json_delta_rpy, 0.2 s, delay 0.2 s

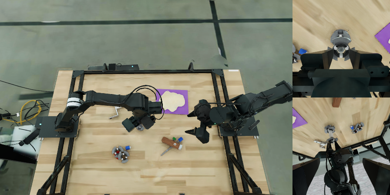R -56 -177 267, 2 72 -70, -94 26 24, 80. L 15 43 109, 1 -1 -100, 64 -77 2, 34. Camera -291 4 1042, 43 1 -91, -1 -100 -1

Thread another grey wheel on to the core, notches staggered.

{"left": {"position": {"x": 0.0, "y": 0.4, "z": -7.1}, "grip": 0.00}}
